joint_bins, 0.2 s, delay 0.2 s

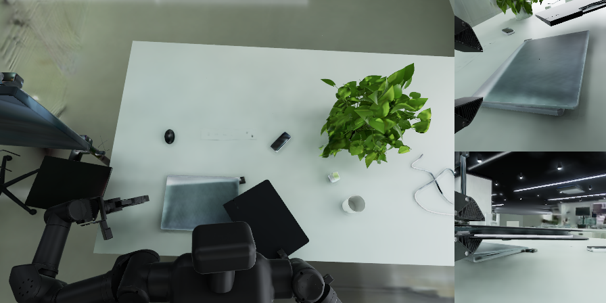R joints 76 -38 4 -105 -99 -2 67, 75 -246 93, 86 50 -2, -1 -1 -100, 16. L joints 41 71 28 -98 -82 -59 33, 296 339 134, 30 -78 -54, 2 58 -82, 60. Camera 57 -14 1343, 36 -1 -93, 0 -100 1

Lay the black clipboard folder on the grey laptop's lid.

121 110 118 117 124 145 109 0 128 128 128 128 128 128 128 143
